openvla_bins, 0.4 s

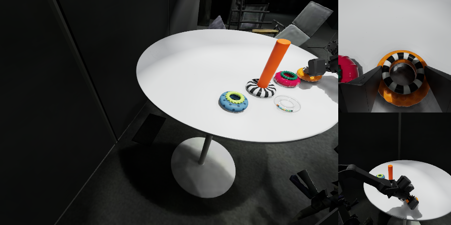R 597 -178 669, -13 -6 99, 98 -14 12, 56. Camera 407, -1 -69 -72

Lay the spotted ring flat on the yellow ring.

128 129 128 127 127 127 255
